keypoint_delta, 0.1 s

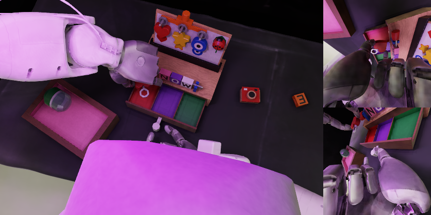R -5 728 144, -39 17 90, 92 0 40, 31, tips -49 -75 199, -45 -114 197, -26 -77 97, -6 -78 92, 12 -86 82. L -51 681 270, -2 98 18, 99 -1 14, 41, tips -49 72 196, -49 126 197, -27 81 95, -5 83 90, 13 89 80. Camera 794, 0 96 28, 100 0 0

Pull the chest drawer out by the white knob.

R500500500496500498504500502t500499500i500501500 L500505500460501494540501506t500500500i500500500m500500500
